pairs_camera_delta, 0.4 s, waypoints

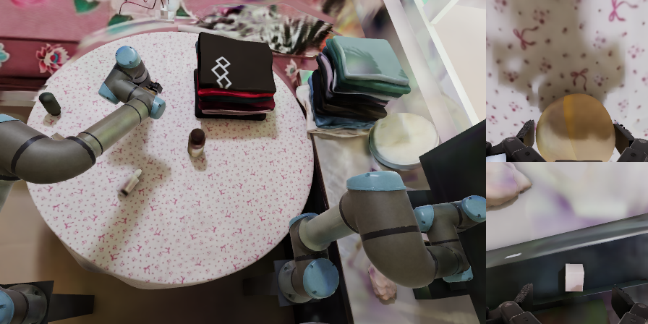R 722 279 1129, 13 46 88, 16 -88 44, 87. L -421 -324 1301, -10 10 99, -93 -35 -6, 87. Camera 1128, 21 -41 -89

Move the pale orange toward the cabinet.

R: position x=+0 y=+1 z=+0 rotation rx=+0.0 ry=+0.1 rz=-0.3 grip=+1 | L: position x=-2 y=+1 z=+8 rotation rx=+0.0 ry=+0.0 rz=-0.1 grip=-3
